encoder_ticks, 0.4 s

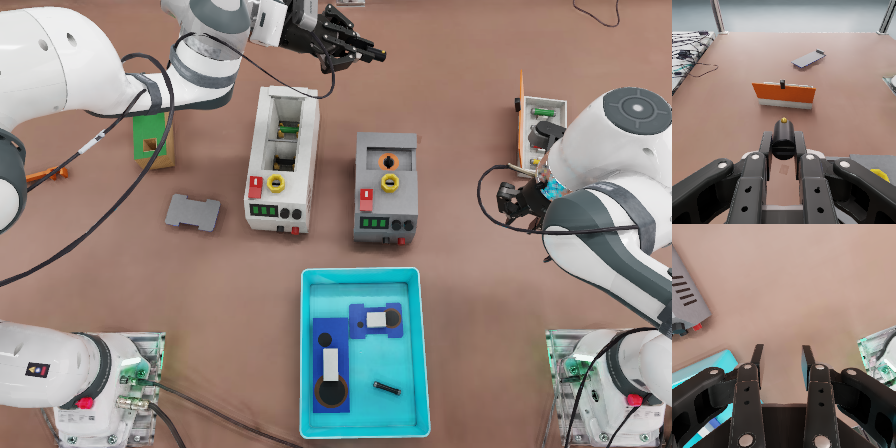R joints 14 -43 28 -156 22 115 52, 228 -288 261, -3 1 -100, -41 -91 1, 34. L joints -8 23 -29 -102 -73 139 111, 545 -22 325, -1 -89 -45, -100 1 0, 20. Camera -38 27 1054, 32 1 -95, -1 -100 -1
2212,1557,2372,268,2301,3351,2635,34,1954,2315,1716,885,1213,3629,3308,20

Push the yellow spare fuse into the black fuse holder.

2104,1597,2377,276,2273,3402,2717,34,1954,2315,1716,885,1213,3629,3308,0
